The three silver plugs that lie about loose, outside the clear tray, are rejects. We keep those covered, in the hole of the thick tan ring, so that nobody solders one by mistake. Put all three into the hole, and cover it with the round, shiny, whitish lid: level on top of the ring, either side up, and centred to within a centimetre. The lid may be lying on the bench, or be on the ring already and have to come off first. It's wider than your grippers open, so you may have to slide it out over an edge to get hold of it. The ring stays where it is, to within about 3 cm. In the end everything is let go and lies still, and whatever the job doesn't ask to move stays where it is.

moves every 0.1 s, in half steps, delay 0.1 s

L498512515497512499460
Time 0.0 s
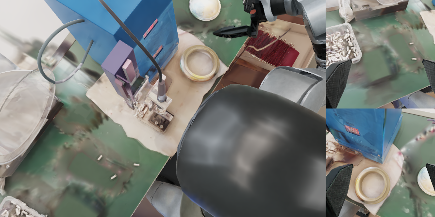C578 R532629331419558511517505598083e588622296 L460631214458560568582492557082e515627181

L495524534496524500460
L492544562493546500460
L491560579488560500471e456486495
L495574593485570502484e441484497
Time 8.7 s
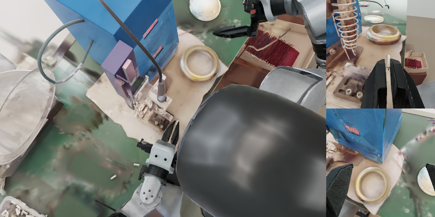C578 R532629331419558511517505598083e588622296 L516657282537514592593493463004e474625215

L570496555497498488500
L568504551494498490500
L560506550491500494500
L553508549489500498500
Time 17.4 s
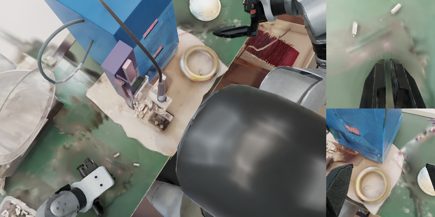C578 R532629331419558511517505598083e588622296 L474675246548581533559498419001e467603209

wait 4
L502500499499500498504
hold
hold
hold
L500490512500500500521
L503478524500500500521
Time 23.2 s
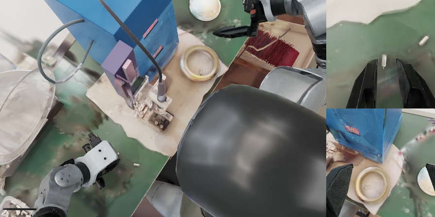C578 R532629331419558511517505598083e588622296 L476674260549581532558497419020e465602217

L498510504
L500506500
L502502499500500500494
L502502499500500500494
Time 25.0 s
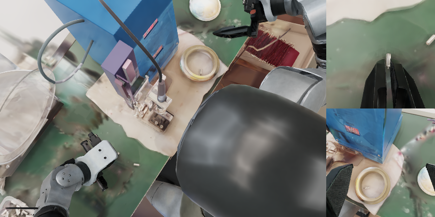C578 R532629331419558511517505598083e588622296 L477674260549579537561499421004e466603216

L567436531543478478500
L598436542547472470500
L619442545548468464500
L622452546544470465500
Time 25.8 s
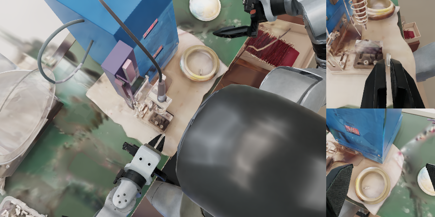C578 R532629331419558511517505598083e588622296 L508660273546537581586502449004e469613210

L569490549514484484500
L570496558510484486500
L570500562507484488500
L564508563502486492500
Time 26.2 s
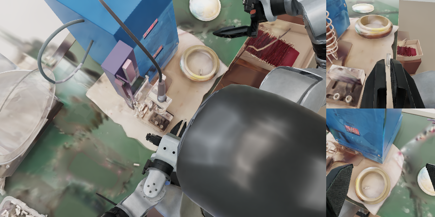C578 R532629331419558511517505598083e588622296 L521659283541527587591497458004e473624217

L556512559497488492500
L544510555497492495500
L536508553496494498500
L531504556494496499500
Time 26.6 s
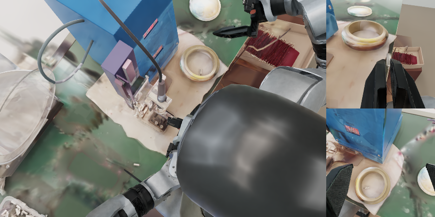C578 R532629331419558511517505598083e588622296 L529662293536528589593493464004e479632226

L530502559493496500500
L520502558491494501500
L512500556490492504500
L502500556490490506500
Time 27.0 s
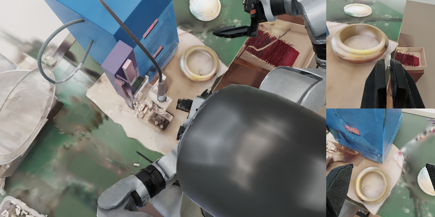C578 R532629331419558511517505598083e588622296 L533663303533533589594492468004e484634235

L497498554488490508500
L490500551487488509500
L485500547484486508500
L484504541484486508500
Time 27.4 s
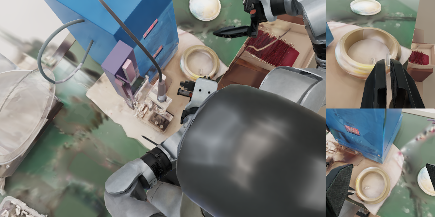C578 R532629331419558511517505598083e588622296 L532664312524542587597495475004e487632242

L480508536482484509500
L481510529482486509500
L482510523484488508500
L488504515492494505500
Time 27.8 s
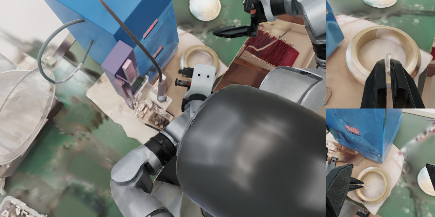C578 R532629331419558511517505598083e588622296 L528667317514554583599499485004e490631247

L498498508
L503492505
L507492503
L507492503
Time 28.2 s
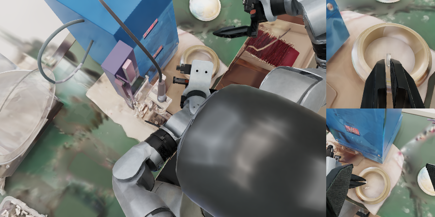C578 R532629331419558511517505598083e588622296 L527668318512555583599500486004e490630248

L507492503
L507492503
L507492503
L506494501
L503496501
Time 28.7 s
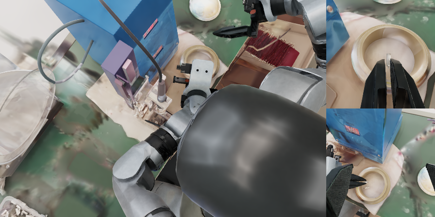C578 R532629331419558511517505598083e588622296 L527667319512555583599500486004e490630248

hold
hold
hold
hold
L500500500500498500514
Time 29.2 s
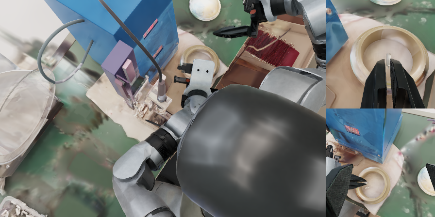C578 R532629331419558511517505598083e588622296 L528667319512554583599500485004e491630248

L500500500500498500508
hold
hold
hold
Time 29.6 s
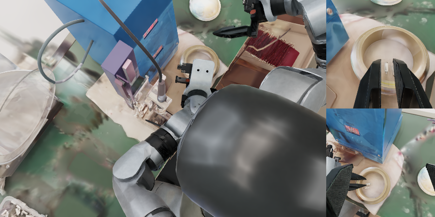C578 R532629331419558511517505598083e588622296 L527667319512554583599500486012e490630248

hold
hold
L505494490507506496500
L510488479517510494500
L520482464525516491500
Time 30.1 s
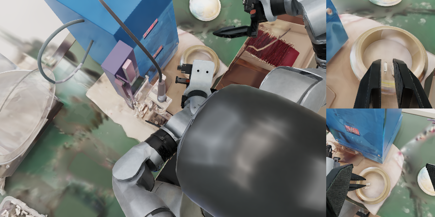C578 R532629331419558511517505598083e588622296 L527666317514551585599499485012e489631246

L530478455530520488500
L529478446530520491500
L527480442530520491500
L522484441526520493509
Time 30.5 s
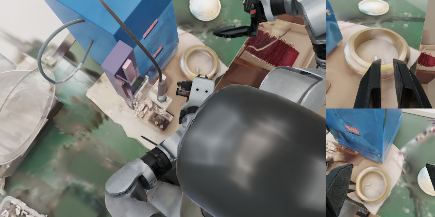C578 R532629331419558511517505598083e588622296 L531664309524536590597496475012e486633238

L515488441523518495509
L506490439518514498505
L499492439516512499500
L490490440513512501500
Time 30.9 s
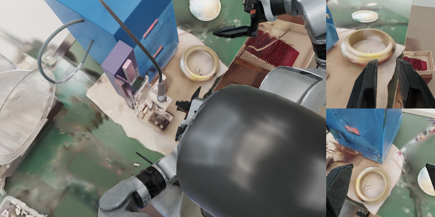C578 R532629331419558511517505598083e588622296 L530662299531524592595499468020e483634230

L483490440512512504500
L468488435514512510500
Re508490497 L453486430516514514500
Re508490497 L447486425514520522500
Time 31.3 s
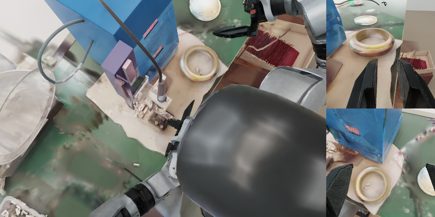C578 R532629332420559512518504598083e588622296 L524660289535519592593507464020e477630222

L446488423510524527500
R498496501 L459494429506526527500
L471500436500526526500
L476508440495528529500
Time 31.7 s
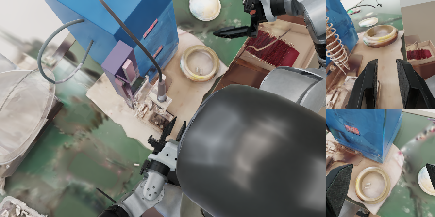C578 R532629331420558511517505598083e589621295 L515658278544520588584525452020e471620214

L470514441490528533500
R502520518499514498500 L469520439483532537500
R504540533496528498500 L464524440477534538500
R508578557491550496500 L460530440467540542500
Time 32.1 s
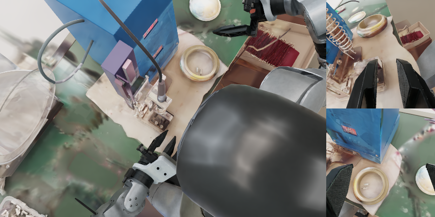C578 R532631334420558516523505597083e587623295 L509660270553536577566539436020e468610212

R513602572488566493500 L454536442460544545500
R514618579488576489500 L447534446452546544500
R516622577489580486500 L443534448449546542500
R515618569488578481500 L440528455444542538500
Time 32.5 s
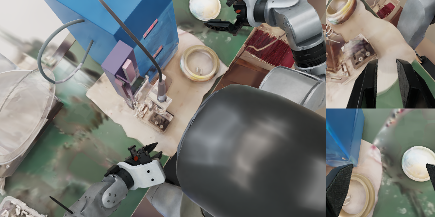C578 R533649347435561545563510577083e578633293 L502664262559566547530536412020e466599215

R515612561486576478500 L436526460443540537500
R513590546485566476500 L438520466448532533500e499482536
R513576535485560476500 L443518470454526529500e499492532
R510552520489544479500 L450510482467518523500
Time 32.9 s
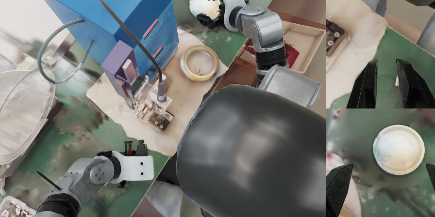C578 R535665357465571561590507543083e563641293 L494668255552585509500510400020e465594222

R505538511489534483500e450506508 L456506490472514520500
R503518505495518489500 L467502497484504512500
R491506501498504497500 L477500501494498509500
R486496500 L482498502499494506500
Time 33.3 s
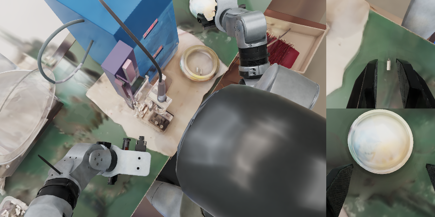C578 R538670359482577562596501527083e556642294 L491669254546589494490499400020e465594226

R483494499 L483498504500494504500
R484492501 L485498502499494503500
R484492501 L485498502499494503500
R484492501 L489498502499494503500
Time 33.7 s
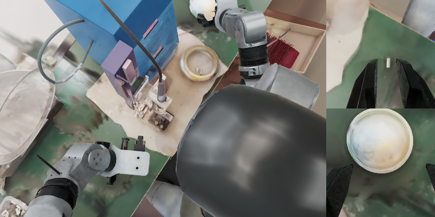C578 R538670359482577562596501527083e556642294 L490669254545589495492499400020e465594226

R489494502 L494500502
R494496502
hold
hold
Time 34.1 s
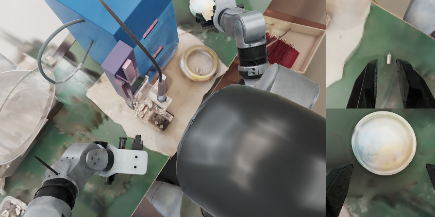C578 R537670359481576562596501529083e555642294 L489668254544590495493498400020e465594226

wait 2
R496514500 L500518496
R491528501 L500536496
R491534501 L498542494
R494534499 L498536497
R501522502 L498520497
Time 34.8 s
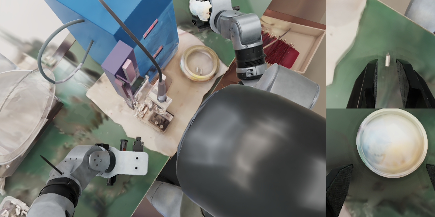C578 R534674359479576562595502530083e555643293 L489674253544589495494498400020e465597227

R503514505 L499510498
R504508510
R501506516
R497504518 L503502498e499508491
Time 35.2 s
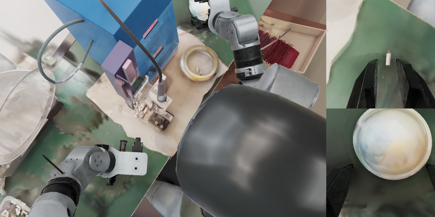C578 R534675361479576562596502529083e554643294 L488676253544590496494498400020e465599227

R499506517 L503502498e499508491
R502504511
R503504505
R503504501499502498495 L499500498500500500495
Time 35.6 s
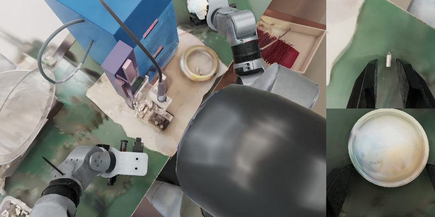C578 R533675363480576562596502529083e554642296 L489676253545589496494499400020e465600226

R503504501499502498495 L499500498500500500495
R503504501499502498493 L499500498500500500493
R504504500499500498493 L501500497500500500493
R503504498499500498495 L501500497500500500494
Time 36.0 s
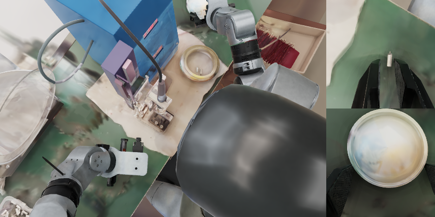C578 R533675363480576562596502529079e554642296 L489676254544590496494499400011e465600226

R503504498499500498495 L501500497500500500495
R504502500499502498506 L502500499500500500495
R503502498 L502500499499500498495
R503502498
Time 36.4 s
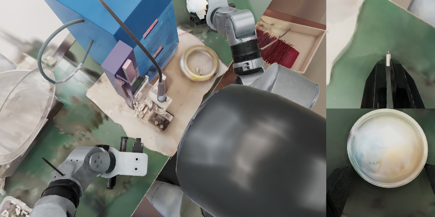C578 R533675363480576562596501529079e554642296 L489676253544590497494499400004e465600226

R501502497
hold
L501500502500500500506
hold
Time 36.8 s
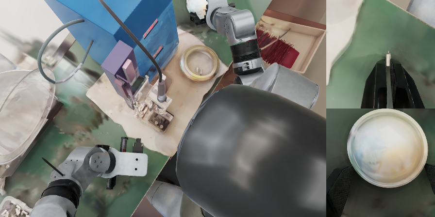C578 R533675363480576562596501529079e553642296 L489676253544589496493499400004e465600225

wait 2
L505492504508492495504
L509484506517484489500
L520466513532468480500
L528452522545460474500
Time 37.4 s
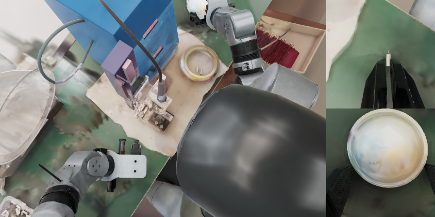C578 R533675363480576562596501529079e553642296 L489674253548587507503506400004e465600221

L545448533551454468500
L557452542553456464500
L566456551551456461500
L566458555549452457500
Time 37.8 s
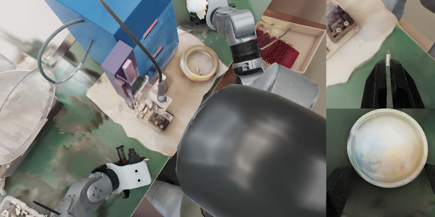C578 R533675363480576562596501529079e553642296 L498667258557569545536528411004e467602211

L565458561543454456500
L560460561539456456500
L554464563532460461500
L546468561524462463500
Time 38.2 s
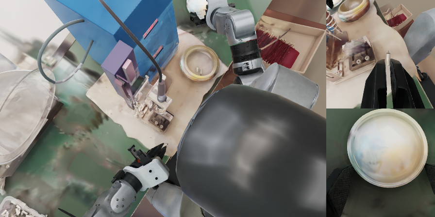C578 R533675363480576562596501529079e553642296 L509662268555541573566532432004e469611209

L542476559517468468500
L541484557512470471500
L546490561508472471500
L548496564504470473500
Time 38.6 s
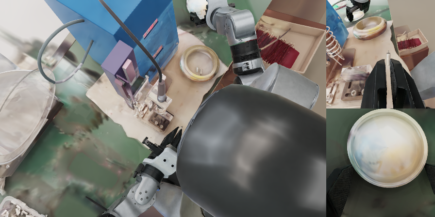C578 R533675363480576562596501529079e553642296 L517660278547526585582522448004e472622213

L556502566500474474500
L559510567498476478500
L550510563495482484500
L539508558494486490500
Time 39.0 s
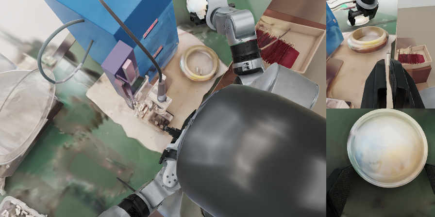C578 R533675363480576562596501529079e553642296 L528662290539520590591508459004e479632221

L528502556493488493500
L524502556492490495500
L514500555491490496500
L509500556490490499500
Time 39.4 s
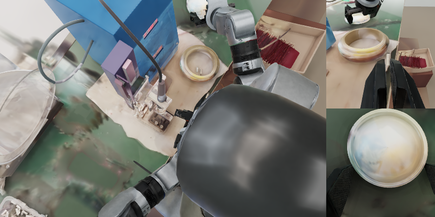C578 R533675363480576562596501529079e553642296 L533663299534525591593504464004e485636229

L500496557488488500500
L494494558487486501500
L484496557485484502500
L479500556483484504500
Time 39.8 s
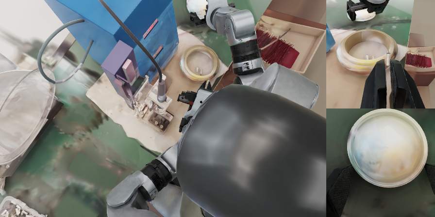C578 R533675363480576562596501529079e553642296 L532664309527533590596502471004e488636236

L472504553480482506500
L468508551478480507500
L469508541478482507500
L474508533480484506500
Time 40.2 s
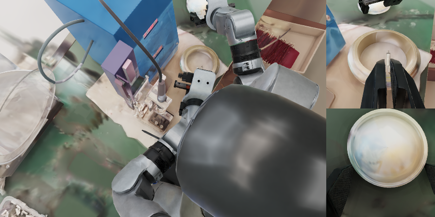C578 R533675363480576562596501529079e553642296 L527667318516547587598504480004e490634243

L484502520489490502500
L495496510
L499490506
L500490504
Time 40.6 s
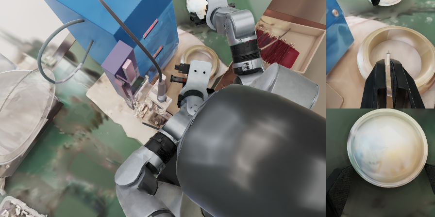C578 R533675363480576562596501529079e553642296 L525668319511552585599504484004e491633246

L500490504
L502490503
L502490503
L504492502
L504494502
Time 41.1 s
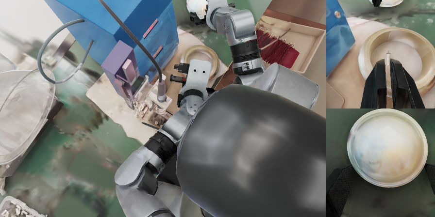C578 R533675363480576562596501529079e553642296 L525667320511551585599504485004e491633246

L501496502
L503496501
hold
hold
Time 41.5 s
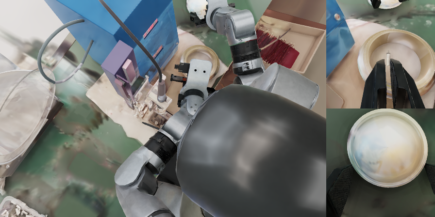C578 R533675363480576562596501529079e553642296 L525667320511551585599504485004e491633246

hold
hold
L500500500501500502514
L500500500501500502508
hold
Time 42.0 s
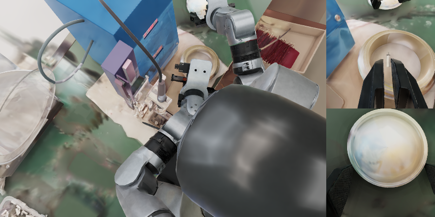C578 R533675363480576562596501529079e553642296 L525667320511550586599504485014e491633246

hold
hold
hold
hold
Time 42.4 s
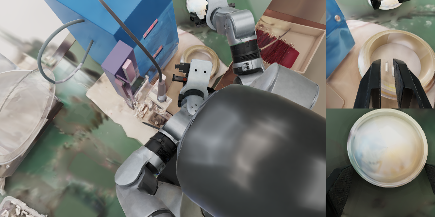C578 R533675363480576562596501529079e553642296 L525667320511551586599505485012e491633245

L511490488506508498500
L524480478513518499500
L537480458519526497500
L545482448522532498500
L547490432522534498500
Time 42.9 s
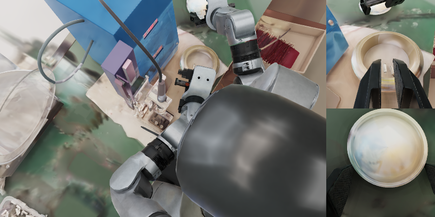C578 R533675363480576562596501529079e553642296 L529664314521543588596506474012e488633241

L547496421523536499500
L532502416519532500500
L521504418516530499500
L503500420512524500500
